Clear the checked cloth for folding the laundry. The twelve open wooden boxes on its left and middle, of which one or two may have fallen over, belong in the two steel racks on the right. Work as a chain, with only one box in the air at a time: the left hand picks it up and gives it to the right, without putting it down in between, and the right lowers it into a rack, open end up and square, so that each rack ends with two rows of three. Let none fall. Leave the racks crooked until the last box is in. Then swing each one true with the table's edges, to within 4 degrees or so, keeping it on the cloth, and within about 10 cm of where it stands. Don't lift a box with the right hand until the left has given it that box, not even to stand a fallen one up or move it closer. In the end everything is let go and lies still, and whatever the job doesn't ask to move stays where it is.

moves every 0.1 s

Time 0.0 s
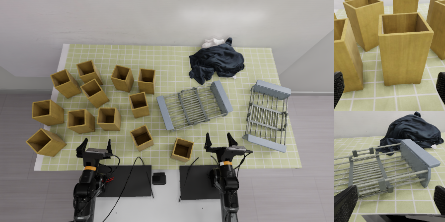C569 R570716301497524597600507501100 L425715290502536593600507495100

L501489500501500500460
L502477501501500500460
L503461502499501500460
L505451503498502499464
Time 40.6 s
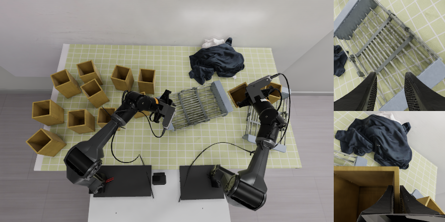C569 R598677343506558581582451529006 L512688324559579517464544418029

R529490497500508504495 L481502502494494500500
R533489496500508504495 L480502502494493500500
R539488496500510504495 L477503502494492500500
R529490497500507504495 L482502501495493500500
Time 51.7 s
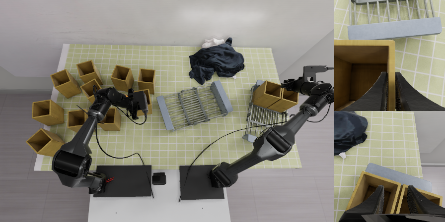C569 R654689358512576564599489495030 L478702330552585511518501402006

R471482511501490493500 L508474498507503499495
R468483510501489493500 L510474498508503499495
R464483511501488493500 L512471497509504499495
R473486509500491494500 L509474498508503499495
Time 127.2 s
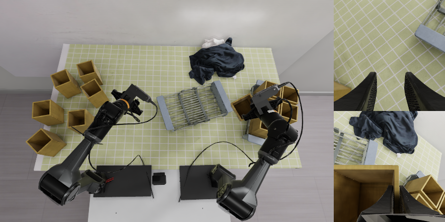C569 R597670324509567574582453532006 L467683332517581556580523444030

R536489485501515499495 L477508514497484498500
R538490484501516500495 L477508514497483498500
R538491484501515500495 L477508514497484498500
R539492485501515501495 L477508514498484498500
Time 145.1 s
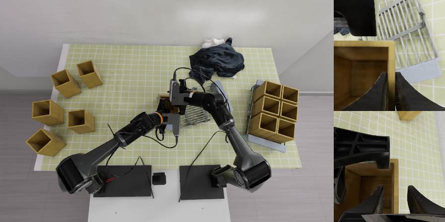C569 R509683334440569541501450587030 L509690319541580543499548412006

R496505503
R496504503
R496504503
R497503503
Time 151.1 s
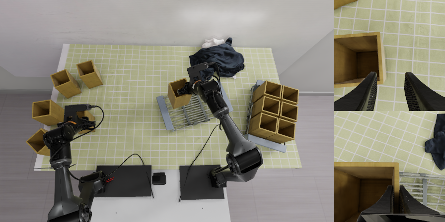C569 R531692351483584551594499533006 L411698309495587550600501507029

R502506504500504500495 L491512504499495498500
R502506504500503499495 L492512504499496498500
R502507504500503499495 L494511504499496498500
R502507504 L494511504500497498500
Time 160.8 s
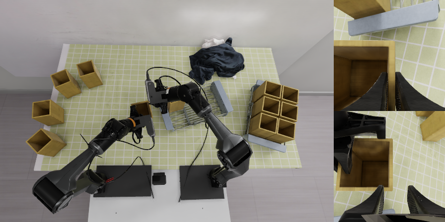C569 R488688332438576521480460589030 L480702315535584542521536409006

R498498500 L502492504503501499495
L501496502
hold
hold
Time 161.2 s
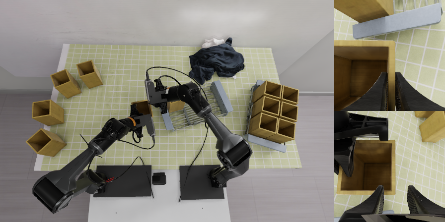C569 R488687332437575521481459589030 L480701316536583543520538410006

hold
R490503499
R481507498499500501500
R484507498
R486510501
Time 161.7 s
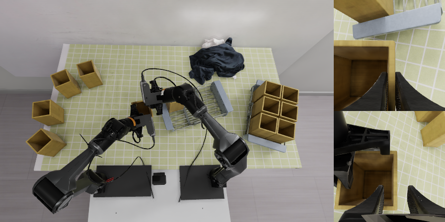C569 R482689330436575519480460589030 L480701316536583543520538410006

R488511503
R488512505
R490511504
R493509503
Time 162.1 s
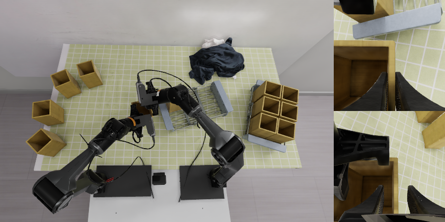C569 R478693331436574519481460590030 L480701316536583543520538410006

R495507503
R495506503
R495506503
R497505503
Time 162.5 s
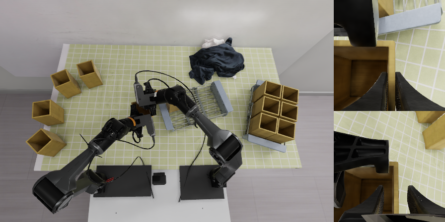C569 R476695331436574519481460590030 L480701316536583543520538410006

R498505503
R498505503
R499503502
R500502501
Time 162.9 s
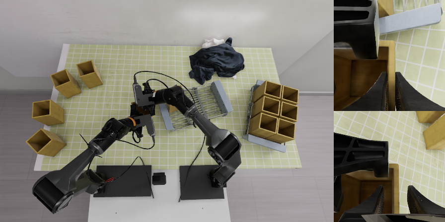C569 R475696332436575519481460590030 L480701316536583543520538410006

hold
R502501502
R502501502
R502501502
R502500501
R501500501
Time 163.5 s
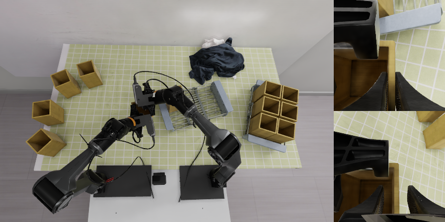C569 R475696332437575520481460590030 L480700316536583543520538410006

hold
hold
hold
hold
R500500500500500500470
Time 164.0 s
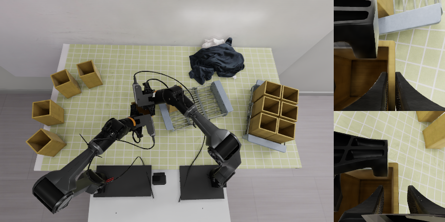C569 R475696332437575520481460590023 L480700316536583543520538410006

R500500500500500500470
R500500500500500500485
R500500500500500500495
R500500500500500500495
R500500500500500500495
L500500500500500500525
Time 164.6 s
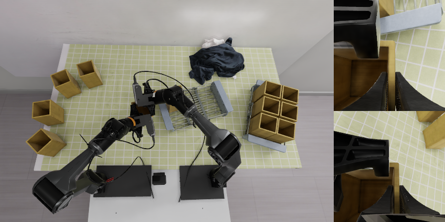C569 R475696332437575520481460590006 L480700316536583543520538410010

L499500500500500500525
L499501499500500500517
R500497499 L498506498
R500495499 L498507497497499502500
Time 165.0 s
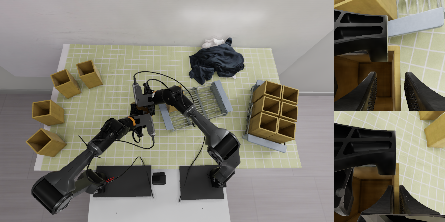C569 R475698332438576519480461590006 L481698317537581545520541411029

R500496499 L498507497497499502500
R500496499 L498506498
R503503504 L495498493
R507511508 L492490489
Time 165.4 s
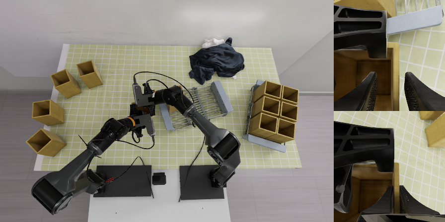C569 R475698332438576519480461590006 L480699316536583544521539410029

R509505519501505502495 L482480486500498500500
R510495530501510504495 L475472485501495498500
R507491528500510504495 L478477489501495498500
R510482527499512505495 L472485495501490497500
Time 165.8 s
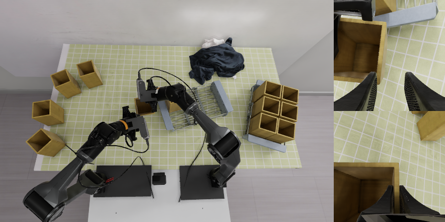C569 R478698338437574524488461591006 L473692311535582546525539411029

R513474526498514506495 L466489500502486496500
R515473524498514506495 L465492502501485496500
R519469520497514506495 L466497507500484496500
R522467516497515506495 L467499512500483496500
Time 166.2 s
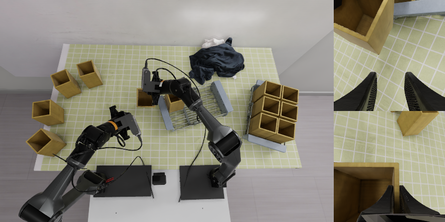C569 R482690346437571531505463593006 L462689312530579553541539418029

R521467512497513505495 L471501512500484496500
R524464511497514505495 L474501516500484495500
R527462510497515506495 L474501521500483495500
R528466509497514505495 L477501522500484495500
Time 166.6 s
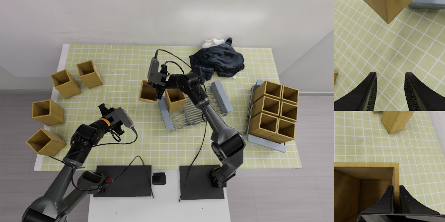C569 R489680349439569538521468592006 L452689317523578558557537427029

R532468509498515505495 L478503525500484494500
R535470508498515504495 L478503528500484494500
R535472508497515504495 L479502528500484494500
R538475508497515504495 L480501529500484494500
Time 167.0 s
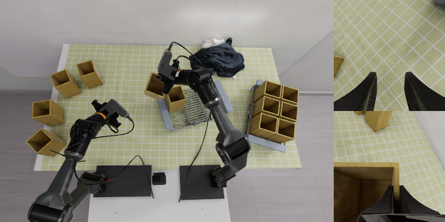C569 R499672352443569545537473589006 L445691324516578560571533438029

R541479508497516503495 L480500532501483494500
R541482508498515503495 L480499531501484494500
R543485508498515502495 L479499533501484494500
R544488508498516502495 L479499534501483494500
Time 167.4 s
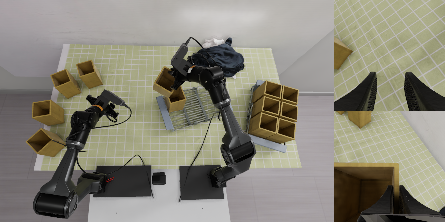C569 R510667354448569550550477583006 L439693332511578562582528450029

R543491508497515502495 L480499533501484495500
R544495508496516502495 L480499534501484495500
R546499507496516501495 L479499535501483495500
R544501506496515501495 L480499534502484495500
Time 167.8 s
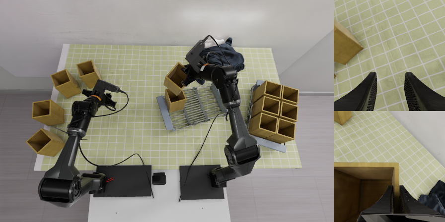C569 R525665357457571556566482573006 L432694343503578562592521469029

R544504506496515501495 L479500535502484494500
R545506506495516501495 L478500537502483494500
R541507506495515501495 L480500534501484494500
R541511505494516501495 L480501535501484494500
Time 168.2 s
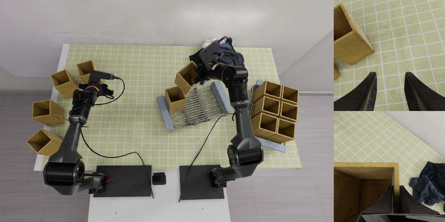C569 R538667359466574559577486562006 L426695353496578562598515487029

R541516505494516501495 L478502537501483494500
R536515504495514500495 L480503532501485494500
R531522503494514500495 L480504531500484494500
R528528503494515501495 L479504533500483494500
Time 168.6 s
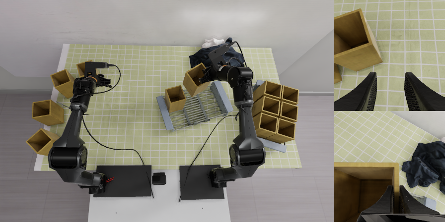C569 R549674360475578557586491550006 L420697364491578562600508505029

R524528504495515501495 L480504531500484495500
R517531503495514501495 L480506531500485495500
R511531501495513502495 L481507529500486495500
R506529500496511502495 L482506527500487496500
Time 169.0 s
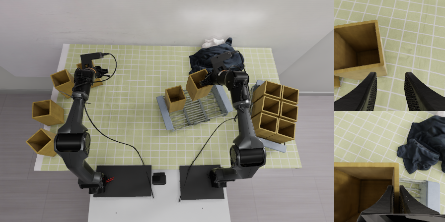C569 R554686359483583553593496537006 L414700375485579560598502521029

R503523500497509502495 L485505522500489497500
R501517501499506501495 L488506517500492498500
R499513502500504500495 L491506513500494499500
R499510502 L492506511500496499500
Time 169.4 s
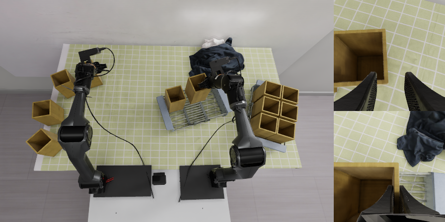C569 R554693358485585550595499531006 L411703380482579558595499530029

R499508502501502500495 L493505509500497500500
R500507502 L493503508
R500506502501502500495 L494503507500497500500
R500506501 L494503507
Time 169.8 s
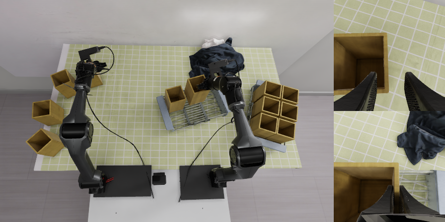C569 R553696358485585550596499529006 L410705383482580558595499532029

R499506501 L494503507
R500504502501501500495 L494501505500498500500
R500501502 L495499503
R500499502 L496498501
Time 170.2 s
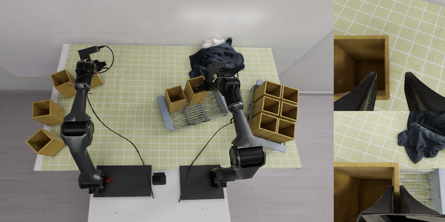C569 R553698358485586550596500528006 L409706384481580557594498533029

R500498502 L497498500
R501498502 L497498500
R501498502 L497498500
R501499502 L498499500
R501499502
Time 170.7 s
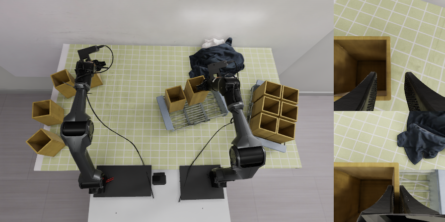C569 R553698358486585551596500528006 L409705384481580557594498534029

hold
hold
hold
R499502501 L497507506501499501500
R498503501 L494514512
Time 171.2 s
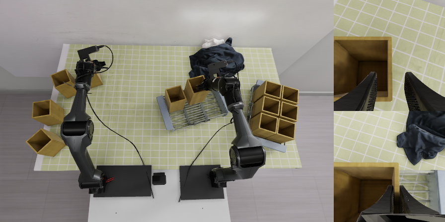C569 R553698358486585551596499528006 L408706385480580557594499535029

R497505502 L493520518
R497508502 L493522521
R497510501500500500495 L495518519
R498512501 L496514516
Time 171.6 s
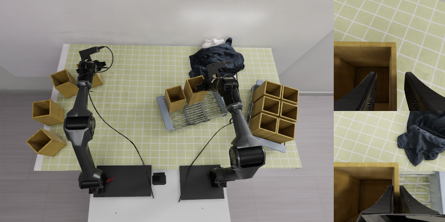C569 R552699359486584552596499528006 L406715390479580556593500536029

R498517503 L498508512
R498521506 L499504509
R499524505 L500500506
R499525504 L501498505
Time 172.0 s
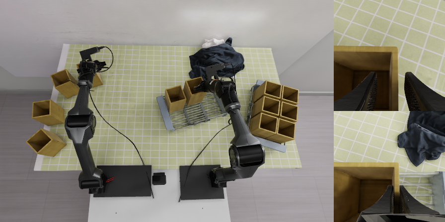C569 R552704360486584552596499527006 L405717392479580556593500536029

R499523502 L501498504
R499519502 L501498503
R499516502 L501498503
R498515501 L501498503
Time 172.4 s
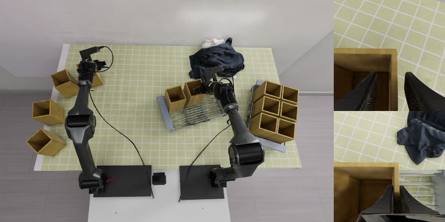C569 R552709360487584552596499527006 L405717392479580556593499536029

R498515501 L501499502
R498513501
R498513501
R498512501
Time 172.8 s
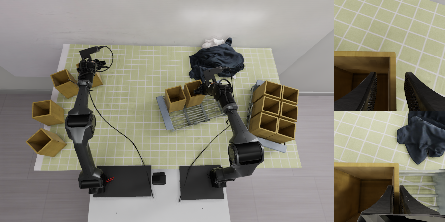C569 R552712360487584552596498527006 L405716393479579557594499535029

R498510500
R498508500
R498507500
R498506500
R498506500
R498506500
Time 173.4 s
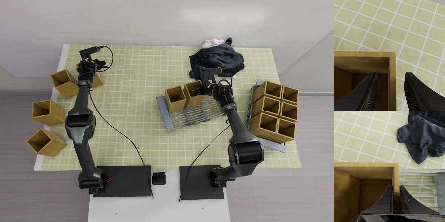C569 R552713360487584552596498527006 L405716393479579557594499535029

R498505500
R499503500
hold
hold
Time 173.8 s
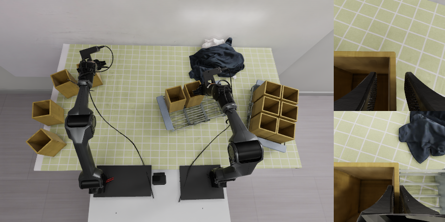C569 R552714360486585552596499528006 L405716393479579557594499535029

hold
R500501500500500500525 L500500500500500500471
R500501500500500500525 L500500500500500500471
R500501499500500500517 L500500500500500500485
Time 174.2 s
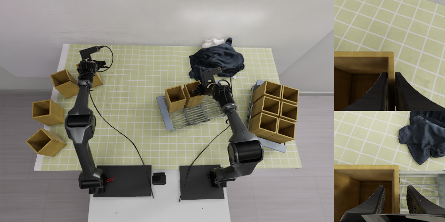C569 R552713361486584553596499527029 L405716393479579558594499535006

R501502498 L500500500500500500495
R501502498 L500500500500500500495
R501502498 L500500500500500500495
R500502498
R502495493 L500492500
R503487488 L500484500
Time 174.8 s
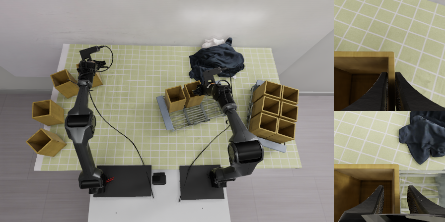C569 R552713360486584552596499527030 L405716393479579557594499535006

R504474480500499499500 L504472495500502501495
R504465474500497499500 L507460490501504502495
R496465475501492498500 L515457482502510504495
R488469479503487498500 L523455476504514506495
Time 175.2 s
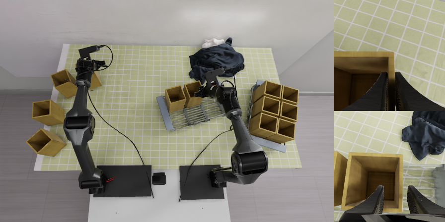C569 R552703353484584552594498533030 L407710388481581555595501531006

R486476486503487498500 L522463478504514506495
R481480489504485498500 L527471477505515506495
R476481490505483498500 L530475475505517506495
R479484492504485498500 L525478480504515506495
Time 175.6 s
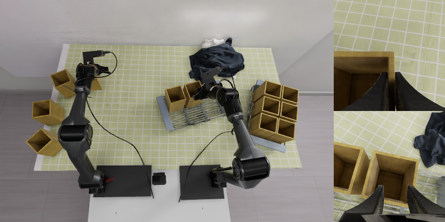C569 R546698349477582553588494548030 L414705380486580558599506515006

R477484492505484498500 L526477480505515506495
R475484492505483498500 L528477477505516506495
R479487493505486499500 L524479480505514505495
R477487493505485499500 L526479479505515506495
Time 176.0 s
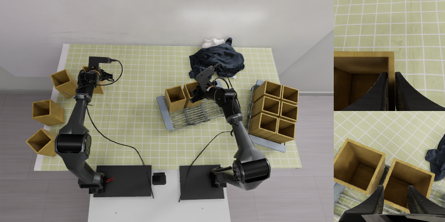C569 R539695347469580552578490562030 L421702372491580560599511499006

R475487493505483498500 L529480476506517506495
R478488494505485498500 L524482480505515505495
R477488493505484498500 L526482479506515505495
R474489493505483498500 L528483476506516506495
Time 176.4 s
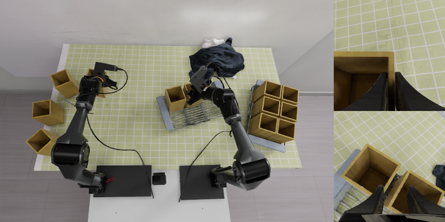C569 R532692346462577550566485574030 L429700364497579561597516483006

R478490494504486499500 L524484479506514505495
R476491493504485499500 L526484478506515505495
R474493493504483498500 L528484476506517505495
R477495494504485498500 L524485480506514505495
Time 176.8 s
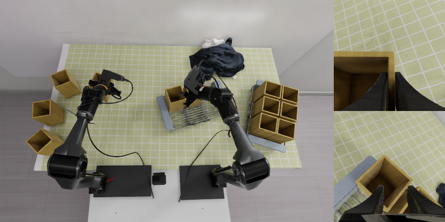C569 R525689344454575548552479583030 L436699356503578562592522468006

R476495494504484498500 L526486479506515505495
R473495494504483498500 L528487476506516505495
R478496495503486499500 L523488481506514504495
R476496494504485499500 L525489479506515504495
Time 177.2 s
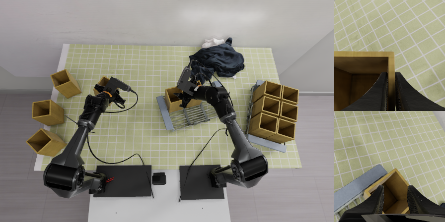C569 R518687342448574544538474589030 L443699349509578562586526456006

R473496493504483498500 L529490477506517505495
R478497494503486498500 L524489482506514504495
R476497493504484498500 L527490481506515504495
R474497492504483498500 L530491479506516504495
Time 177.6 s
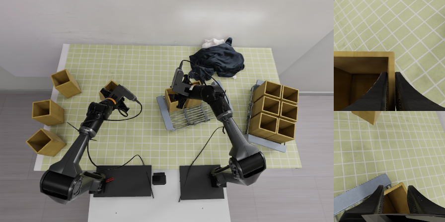C569 R511686340442572538521468592030 L451699341515578561575531442006

R478498494504485499500 L525491483506514503495
R476498492504484499500 L527493482506515503495
R473498492505482499500 L530494480506517503495
R478498493503486499500 L526493484506514503495
